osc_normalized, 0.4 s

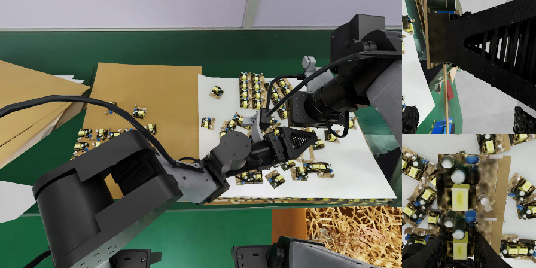R 296 -258 134, 29 -2 -96, -7 -100 0, 23. L 240 -257 127, 24 -97 7, -19 3 98, 77. Camera 45 -18 523, 49 -2 -87, -3 -100 1

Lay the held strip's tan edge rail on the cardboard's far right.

[0.000, 0.000, 0.000, 0.000, 0.000, 0.000, 1.00, 0.018, -0.067, 0.004, 0.001, 0.001, 0.002, -0.66]
